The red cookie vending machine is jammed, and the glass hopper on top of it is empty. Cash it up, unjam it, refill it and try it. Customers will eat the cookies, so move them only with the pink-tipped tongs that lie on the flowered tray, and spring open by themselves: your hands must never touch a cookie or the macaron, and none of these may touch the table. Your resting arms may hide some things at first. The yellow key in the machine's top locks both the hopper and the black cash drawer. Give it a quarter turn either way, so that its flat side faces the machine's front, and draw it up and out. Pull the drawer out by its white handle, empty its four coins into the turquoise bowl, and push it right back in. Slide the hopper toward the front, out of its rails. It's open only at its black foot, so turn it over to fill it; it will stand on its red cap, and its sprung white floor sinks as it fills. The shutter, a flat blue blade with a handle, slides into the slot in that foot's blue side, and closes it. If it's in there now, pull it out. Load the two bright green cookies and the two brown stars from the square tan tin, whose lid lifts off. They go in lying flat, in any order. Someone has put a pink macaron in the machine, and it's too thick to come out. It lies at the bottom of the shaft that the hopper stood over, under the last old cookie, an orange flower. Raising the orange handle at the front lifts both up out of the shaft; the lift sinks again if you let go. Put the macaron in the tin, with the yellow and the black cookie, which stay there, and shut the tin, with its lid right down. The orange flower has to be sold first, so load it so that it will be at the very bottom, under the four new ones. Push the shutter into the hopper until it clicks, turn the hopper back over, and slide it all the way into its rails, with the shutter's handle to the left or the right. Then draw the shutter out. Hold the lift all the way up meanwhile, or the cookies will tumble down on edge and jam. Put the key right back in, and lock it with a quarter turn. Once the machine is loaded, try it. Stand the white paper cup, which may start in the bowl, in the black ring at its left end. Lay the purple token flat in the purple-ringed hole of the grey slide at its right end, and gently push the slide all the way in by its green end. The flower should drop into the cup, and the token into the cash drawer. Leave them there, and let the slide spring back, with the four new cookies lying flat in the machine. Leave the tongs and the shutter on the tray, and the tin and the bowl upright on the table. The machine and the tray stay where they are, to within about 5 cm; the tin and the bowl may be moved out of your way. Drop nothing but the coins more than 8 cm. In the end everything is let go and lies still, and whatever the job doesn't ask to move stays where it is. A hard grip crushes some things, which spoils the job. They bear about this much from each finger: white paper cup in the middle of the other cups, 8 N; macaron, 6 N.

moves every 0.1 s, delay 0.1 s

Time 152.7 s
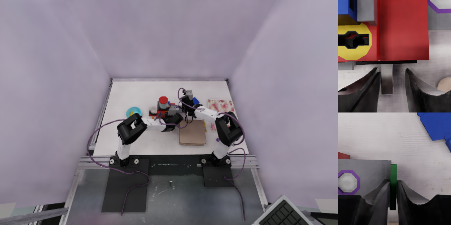C559 R535718392503566575600498497008 L505728375502559581600500497036

R494499505503501503492 L496499501
R494499505503501503492 L496500501
R494499505502501503492 L497500500
R494499505503501503492
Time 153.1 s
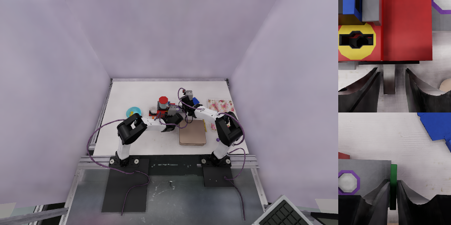C559 R535718392503566575600498497008 L505728375501558581600501499036

R494499505503501503492
R494499505503501503492
R494498505503500503492
R494499505502501503492
R494499505503501503492
R494499505503501503492
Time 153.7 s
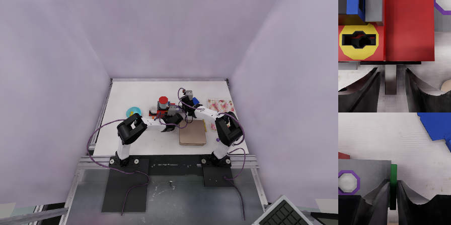C559 R535718392503566575600498497008 L504728375500558581600501499036

R494499505503501503492
R494499505503501503492
R494499505503501503492
R496498504503500503514 L500492496
R497498503503500503508 L499485492
R499499502503501503521 L499475485
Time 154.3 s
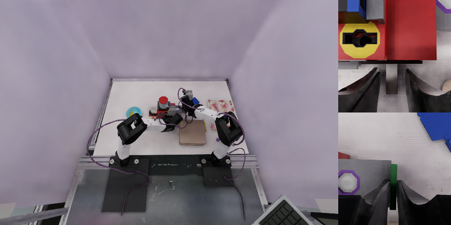C559 R534718391501566576600498500019 L504728375499559581600502499036

R506500501502503502511 L500465479502502499500
R507495500502504503509 L504459479506506500500
R512490500501505501500 L505460482509509502500
R512480500501505502500 L504468487512513506500
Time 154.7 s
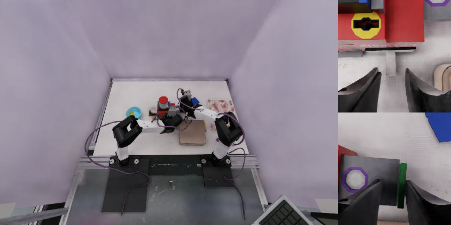C559 R532718391499566576600498502030 L505719369504556583600500495036

R511469500502505502500 L505473492515517509500
R512460498503502503500 L507475496518520510500
R514454498506500504500 L510471498520522509500
R523464490506494504495 L513469499521523508500
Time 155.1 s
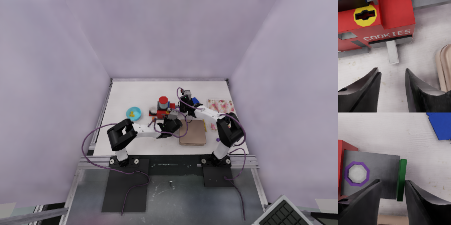C559 R532713389496567574600498507031 L504717364512548587597513480036

R533477483505490503495 L515467499522523507500
R541495485503495498500 L516470502517518503500
R553515480499495494495 L516472501517518503500
R558522481498494492495 L517474500516519502500
